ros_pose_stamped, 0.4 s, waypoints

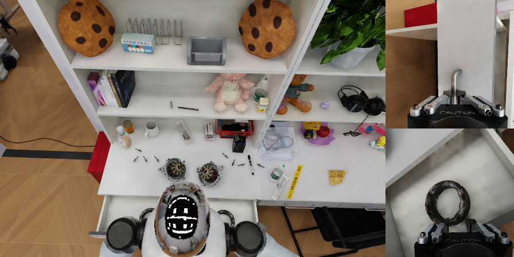R 125 -252 18, 39 23 -89, -40 -83 -39, 31. L 44 359 -79, 86 0 -50, 50 1 86, 10. Camera -143 -26 1368, 57 2 -82, 5 -100 1
right_pose: {position: {x: 0.1253, y: -0.2516, z: 0.0175}, orientation: {x: -0.942, y: 0.241, z: -0.164, w: 0.165}}
right_gripper: {position: 0.0307}
left_pose: {position: {x: 0.0441, y: 0.3589, z: -0.0792}, orientation: {x: 0.611, y: 0.614, z: 0.351, w: 0.355}}
left_gripper: {position: 0.0100}

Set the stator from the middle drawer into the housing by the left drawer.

right_pose: {position: {x: 0.1597, y: -0.2520, z: 0.0122}, orientation: {x: -0.982, y: 0.114, z: -0.107, w: 0.107}}
right_gripper: {position: 0.0317}
left_pose: {position: {x: 0.0442, y: 0.3589, z: -0.0792}, orientation: {x: 0.611, y: 0.614, z: 0.351, w: 0.355}}
left_gripper: {position: 0.0000}
